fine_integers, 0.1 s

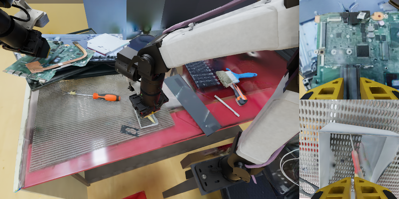R 225 -142 31, 0 -2 -100, 27 -96 2, 3. L 440 159 138, 45 -17 -88, -40 -92 -3, 18. Camera -21 -29 463, 55 -25 -79, -26 -96 13
22527,-14209,3065,30889,4253,-64,284,43979,15939,13761,29045,-6155,7572,1801

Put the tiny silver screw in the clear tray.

22333,-13861,3371,31080,4187,-45,0,50024,16604,15003,29339,-3302,8805,0
